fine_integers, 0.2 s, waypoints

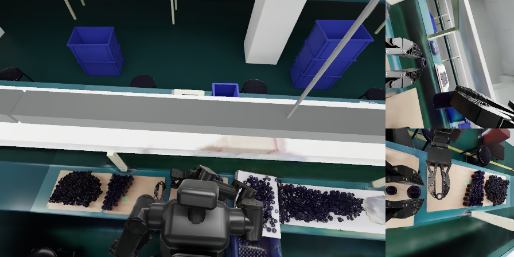R 253 155 228, 0 60 -80, 100 0 0, 28. L 260 242 150, 100 2 -2, 1 -97 -26, 22. Camera -102 19 1545, 51 2 -86, 6 -100 1
25286,15490,22831,-18469,-18578,-6212,2751,25992,24243,15034,-20933,2597,-20549,2199

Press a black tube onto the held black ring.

25706,18264,24382,-17954,-18036,-6878,1622,25984,24321,15054,-20913,2628,-20630,1681
